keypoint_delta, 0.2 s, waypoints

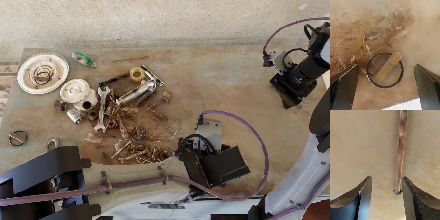R 387 670 359, -9 99 9, 73 0 69, 39. L 101 671 152, 21 83 51, 97 -11 -22, 74. Camera 692, 0 90 44, 100 0 0

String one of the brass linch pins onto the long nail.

R500509503496501501502499508 L498503499494503501503500498
